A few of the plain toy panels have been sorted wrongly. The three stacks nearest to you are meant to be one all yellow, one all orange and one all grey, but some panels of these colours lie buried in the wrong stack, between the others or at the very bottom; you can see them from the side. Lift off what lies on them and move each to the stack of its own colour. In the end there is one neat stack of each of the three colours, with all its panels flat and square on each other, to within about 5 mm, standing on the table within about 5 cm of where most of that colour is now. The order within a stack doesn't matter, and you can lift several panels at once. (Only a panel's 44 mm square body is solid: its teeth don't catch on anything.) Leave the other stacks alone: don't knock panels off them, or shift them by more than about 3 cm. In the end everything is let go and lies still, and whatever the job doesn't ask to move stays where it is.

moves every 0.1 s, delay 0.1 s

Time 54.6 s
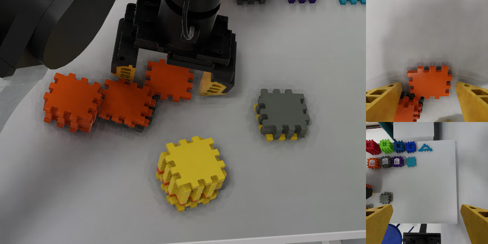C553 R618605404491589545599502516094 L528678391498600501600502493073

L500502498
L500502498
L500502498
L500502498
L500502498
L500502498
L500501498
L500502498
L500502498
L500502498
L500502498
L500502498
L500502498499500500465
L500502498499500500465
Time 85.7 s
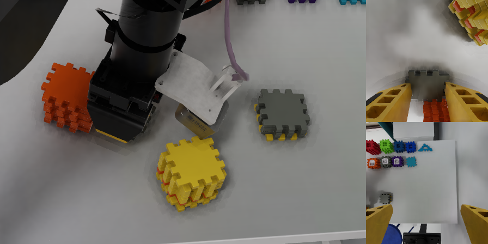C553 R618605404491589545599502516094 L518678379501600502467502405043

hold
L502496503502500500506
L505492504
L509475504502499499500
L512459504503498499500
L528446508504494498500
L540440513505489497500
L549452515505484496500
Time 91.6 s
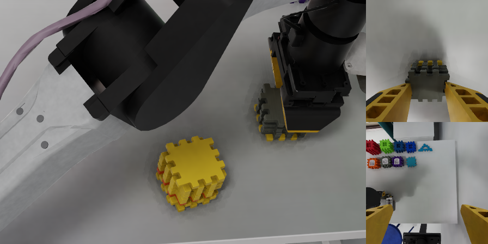C553 R618605404491589545599502516094 L562672385501600503514502401043

hold
hold
L500500500499499500514
hold
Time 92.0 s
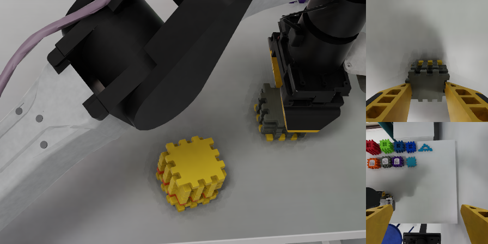C553 R618605404491589545599502516094 L562672384501600503514502401047

L500500500500500500496
L500500500500500500491
hold
hold
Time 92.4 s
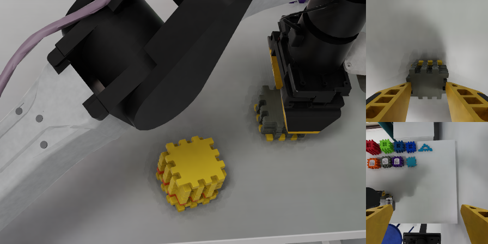C553 R618605404491589545599502516094 L562672384501600503514502401046

hold
hold
L500500500500500500512
L500500500500500500512
L502494502501500500540
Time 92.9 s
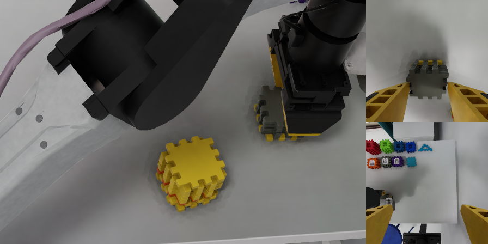C553 R618605404491589545599502516094 L562672384501600503514502401057

L504489503501500499537
L505474504502500497519
L505464504502500497500
L503468502502500497500
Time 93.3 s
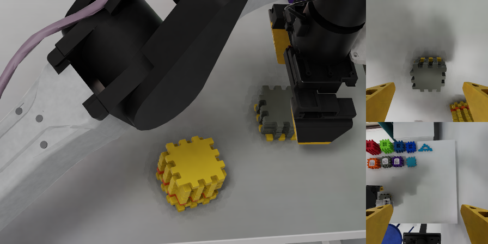C553 R618605404491589545599502516094 L561664384501600503514503401093

L503478503503500497500
L489494490499497501500
L478496479498494502500
L478495479498493502500
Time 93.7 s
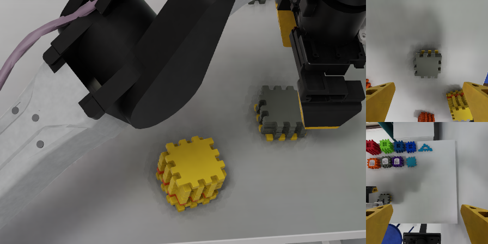C553 R618605404491589545599502516094 L558659381501600503517503402093

L477495477499492501500
L475500475499491500500
L469504469498490501500
L478502478499492501500
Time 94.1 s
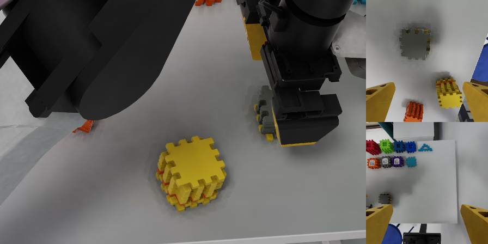C553 R618605404491589545599502516094 L550658374501600503525503403093

L480502479499492501500
L480505480499492500500
L477506477499492501500
L481504480499493500500
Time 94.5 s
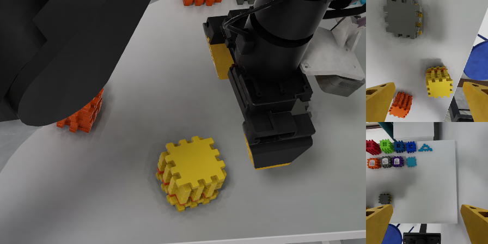C553 R618605404491589545599502516094 L542658366501600503533503406093

L487503486499495500500
L490505489499495501500
L491507490499496501500
L491508490499496501500
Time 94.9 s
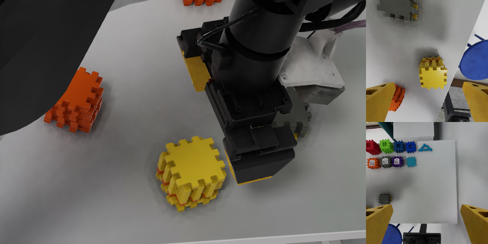C553 R618605404491589545599502516094 L538657363500600503537502407093

L492507491
L493506492
L494506492499498500500
L494506493
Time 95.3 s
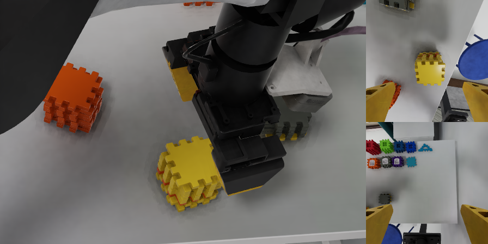C553 R618605404491589545599502516094 L536658361501600503539503408093

L496506495
L498507496
L499507497
L499506497
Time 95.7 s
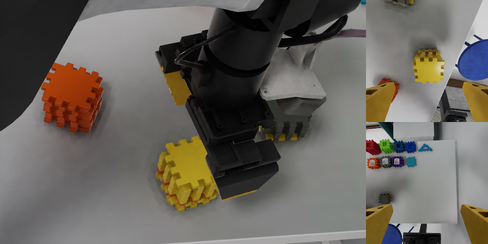C553 R618605404491589545599502516094 L535659360501600503540503408093

L500505498
L500505498
L500504498
L500504498
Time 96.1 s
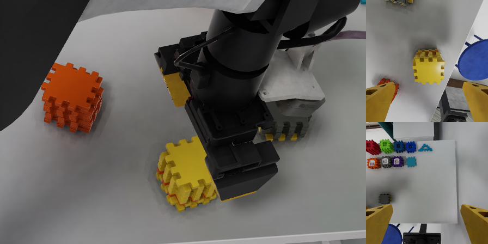C553 R618605404491589545599502516094 L535659360501600503540503408093

L500503498
L500503499
L500502499
hold
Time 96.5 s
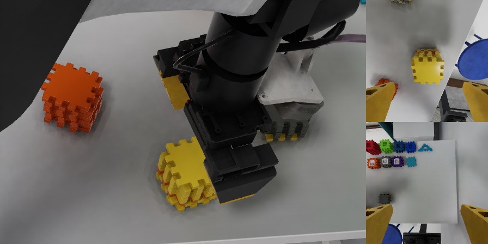C553 R618605404491589545599502516094 L535660360501600503540502408093

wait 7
L500503500
L499505501
L499513501
L498520501
L497525501
L496526500499499503500
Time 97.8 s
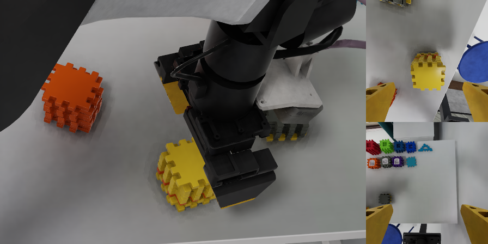C553 R618605404491589545599502516094 L536663360503600504540503408093

L495522499498499503500
L495518500499499503500
L497516500
L497516501
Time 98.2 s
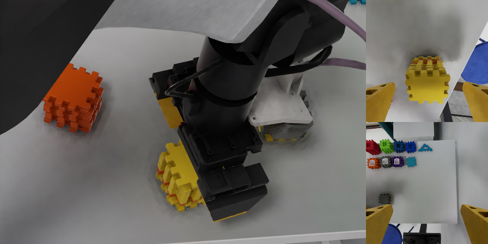C553 R618605404491589545599502516094 L535669360502600504540503409093

L496513500
L496512500
L497512500
L497513500
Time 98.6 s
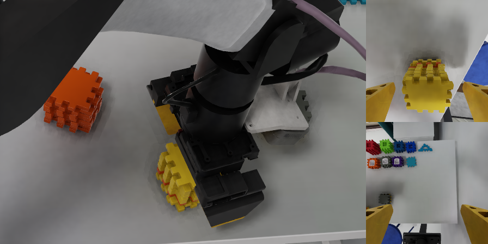C553 R618605404491589545599502516094 L535671360502600504540503409093

L496513500499500502479
L496511500499500502479
L496509500499500502489
L497507500
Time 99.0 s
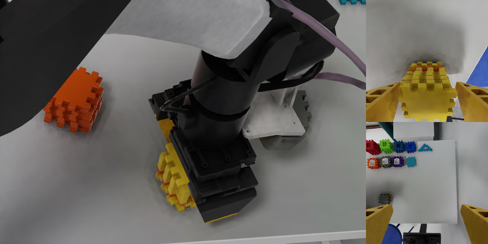C553 R618605404491589545599502516094 L535673360502600504541502409073

L497506501
L497506501
L497506500
L497504501
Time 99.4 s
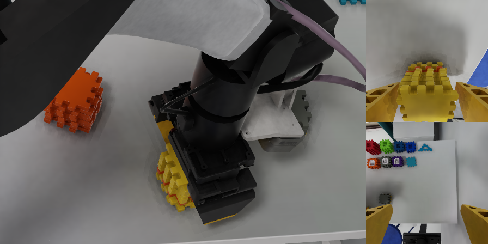C553 R618605404491589545599502516094 L535675360501600503541502409073

L498502501
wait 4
L499501502
L499501503502500501500
L499501503502500501489
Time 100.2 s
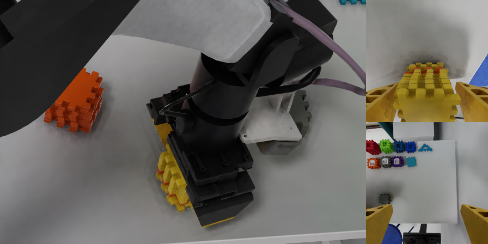C553 R618605404491589545599502516094 L535675360500600502541502409073

L498500502501500501489
L498500502501500501495
L498500501
L498500501
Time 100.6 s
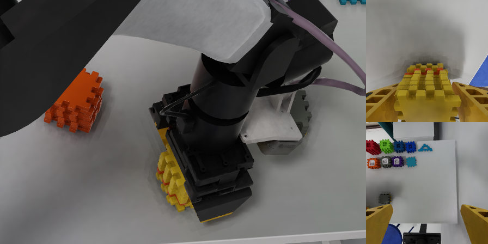C553 R618605404491589545599502516094 L535675360501600503541502409063

L499500501
L499500501501500501475
L500500501500500500475
L500500501500500500488
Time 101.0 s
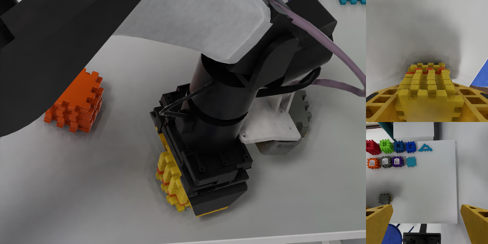C553 R618605404491589545599502516094 L534675360500600503541503409044

L500500500500501500495
L500500500500500500495
L500500500500500500495
L503496502501500499505
L505492504502500498500
L503475505502499498500
L501459506501498498500
L498444511502493496500
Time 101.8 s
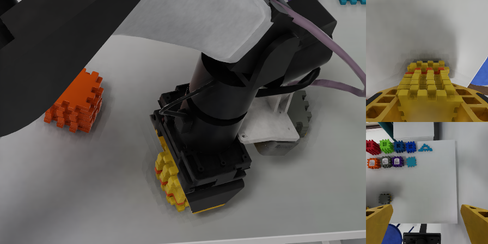C553 R618605404491589545599502516094 L532672359495600500541502409044

L497435518505488493500
L490443522506481492500
L485456523505477493500
L479471521504475495500
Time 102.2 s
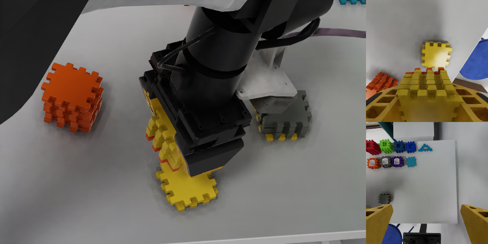C553 R618605404491589545599502516094 L527661363496600501553503415044

L477479520503474496500
L477480519504473495500
L475482518503473496500
L473485516503473496500
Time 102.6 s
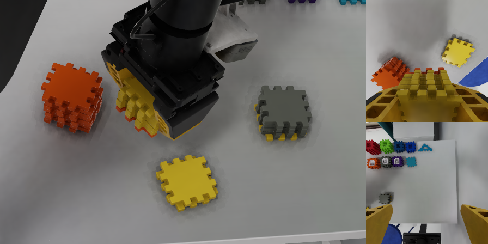C553 R618605404491589545599502516094 L518658371497600502575503434044

L472488514502473497500
L473488512501474497500
L477488510501477497500
L482488508502481497500
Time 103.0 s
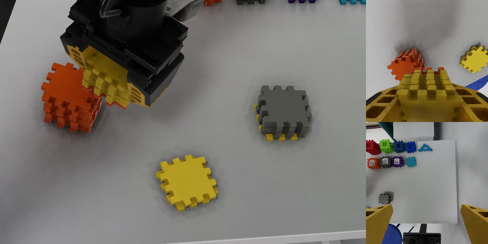C553 R618605404491589545599502516094 L510658376497600501588503452044

L485489505502484497500
L487489504502486497500
L489490503502488497500
L491490502502490497500
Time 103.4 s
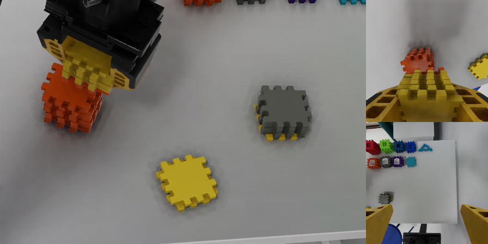C553 R618605404491589545599502516094 L506658378496600500593504464044

L493492501502491497500
L494494501502492497500
L496494501503494497500
L498493502503495497500
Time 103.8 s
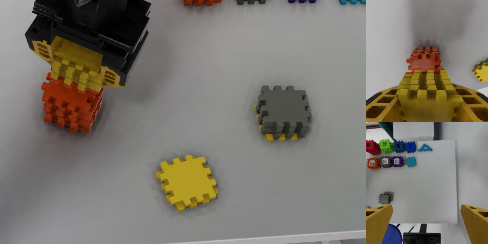C553 R618605404491589545599502516094 L503660378496600499595504470044

L500492502503497497500
L500491502503497496500
L500491502503497496500
L500491501503497497500
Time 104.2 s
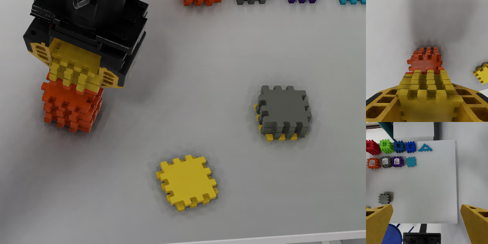C553 R618605404491589545599502516094 L503660378496600499596504471044

L501490501503498497500
L501490501503498497500
L501491501503498497500
L501494501502498497500
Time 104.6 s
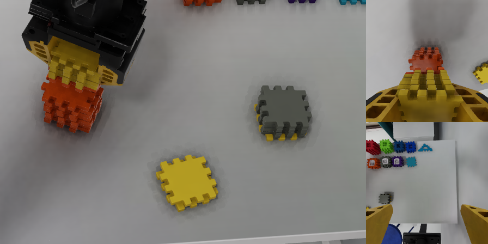C553 R618605404491589545599502516094 L503658378497600501596503472044

L501498500
hold
hold
hold
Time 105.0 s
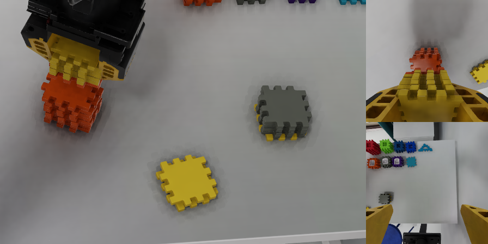C553 R618605404491589545599502516094 L503658378499600502596502473044

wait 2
L499501500
L498503501
L497508502
L497512502
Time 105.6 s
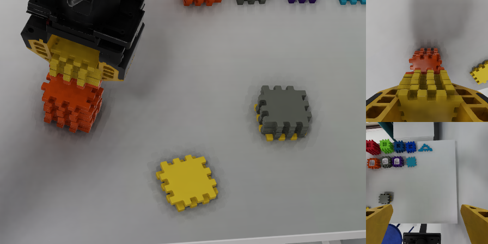C553 R618605404491589545599502516094 L503659379499600503597501474044

L498511500
L499511499
L499511499
L499512499
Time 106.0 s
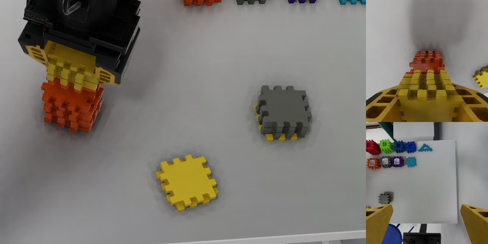C553 R618605404491589545599502516094 L503662379500600503597501474044

L499513499
L499513499
L499512499498501502500
L499511498497501502500
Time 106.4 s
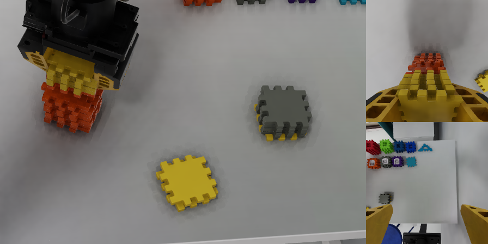C553 R618605404491589545599502516094 L503664379500600504597501474044

L499511499497501502500
L499511499497501502500
L499511498497501502500
L499511498497501502500
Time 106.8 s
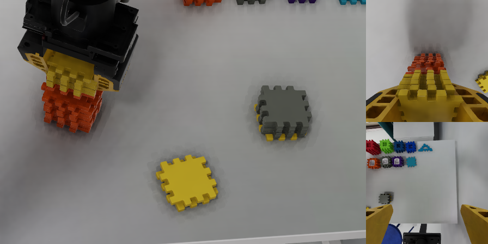C553 R618605404491589545599502516094 L503664379500600504597501474044

L499510498497501502500
L499509498497501502500
L499509498497501502500
L499508499498501502500
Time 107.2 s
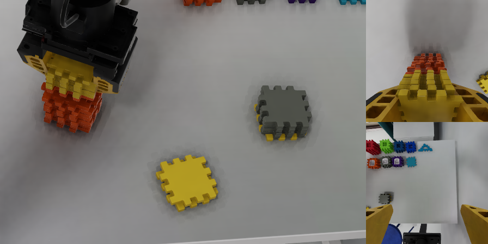C553 R618605404491589545599502516094 L503665379499600503597501474044

L500505499
hold
hold
hold
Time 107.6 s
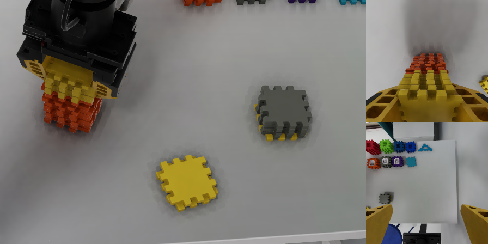C553 R618605404491589545599502516094 L502666379499600502597502474044

L500500500500501500514
hold
L500500500500501500496
L500500500500501500490
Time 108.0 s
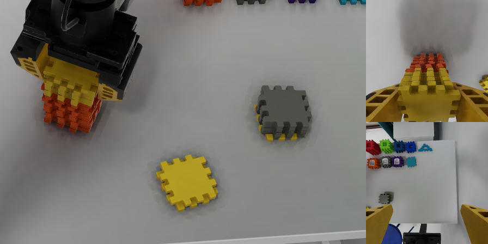C553 R618605404491589545599502516094 L502666379499600502596502474051

L500500500500501500495
hold
hold
hold
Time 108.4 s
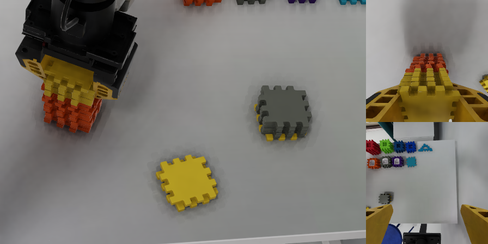C553 R618605404491589545599502516094 L502666379499600502596502473046

L500500500500500500514
L500500500500500500514
L501503500500499499516
L502506499499499499509
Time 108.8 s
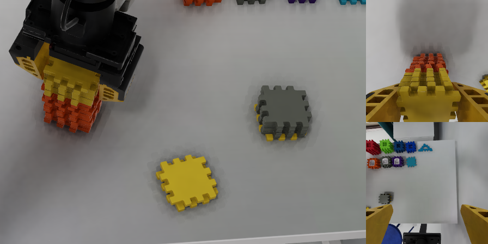C553 R618605404491589545599502516094 L503667379499600502596501473065

L502510498
L502513497498500499500
L502511497
L501508497
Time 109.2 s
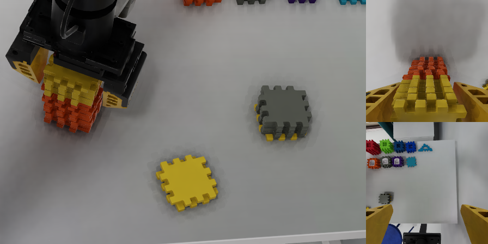C553 R618605404491589545599502516094 L503670379499600502596501473067

L502504498499499499489
L502502499499499499489
L502501499499499499485
L502501499499499499490
